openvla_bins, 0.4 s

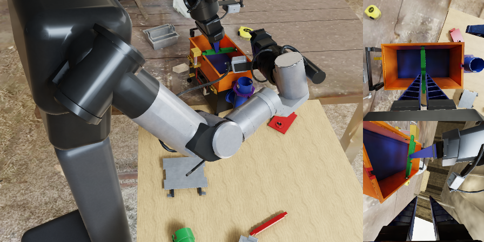R 216 -255 1098, -25 -52 82, -28 -77 -57, 34. L 113 -235 1167, 33 54 78, 41 66 -63, 12. Camera 895, 0 -69 -73

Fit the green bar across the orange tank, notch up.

128 128 128 128 128 128 84 131 128 128 128 129 127 0
